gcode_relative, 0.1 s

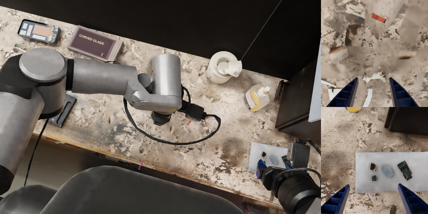R 260 -318 102, 45 4 -89, 9 -100 0, 69. L 345 23 23, 0 0 -100, -100 0 0, 44. Camera 141 -21 905, 24 7 -97, 27 -96 0

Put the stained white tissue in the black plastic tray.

T1 G91 G1 X0.0 Y0.0 Z0.0 A0.0 B0.0 C0.0 S69.7
T2 G91 G1 X-0.2 Y-0.1 Z-1.8 A0.0 B0.0 C0.0 S43.4
